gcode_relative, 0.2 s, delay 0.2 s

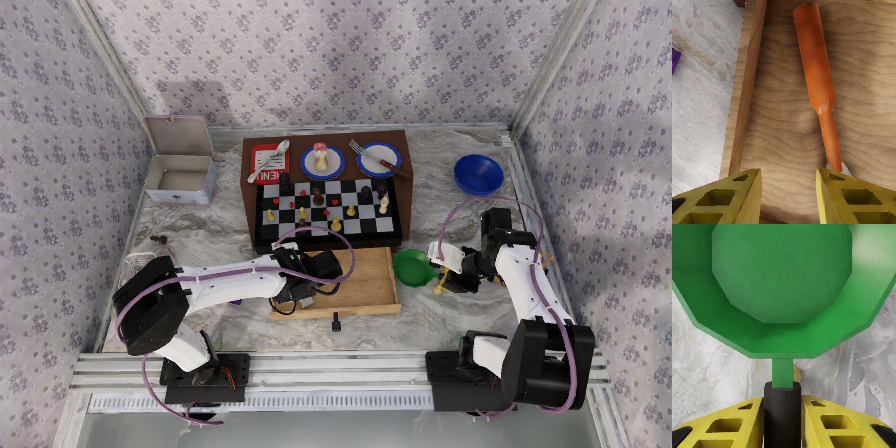R 190 -261 91, 13 39 -91, 95 -31 0, 16. L 182 115 66, 35 18 -92, 24 -97 -9, 25. Camera -171 -6 974, 50 1 -86, -1 -100 -1

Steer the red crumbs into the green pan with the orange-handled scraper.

T1 G91 G1 X0.0 Y0.0 Z0.0 A0.0 B0.0 C0.0 S0.0
T2 G91 G1 X-1.6 Y-0.6 Z0.4 A-0.1 B0.1 C-0.5 S24.2
